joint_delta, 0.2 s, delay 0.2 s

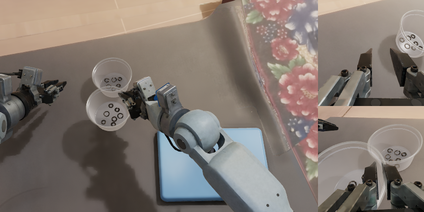R joints -48 84 -1 86 24 -36 1, 591 84 109, 69 51 -52, 48 -85 -19, 9. L joints 34 -48 2 -70 -44 32 24, 660 248 104, 62 -47 -63, -46 -87 19, 25. Camera 102 71 1034, 42 -8 -90, -18 -98 0

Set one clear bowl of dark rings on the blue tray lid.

R502498497502498502499492 L500500500500500500500501
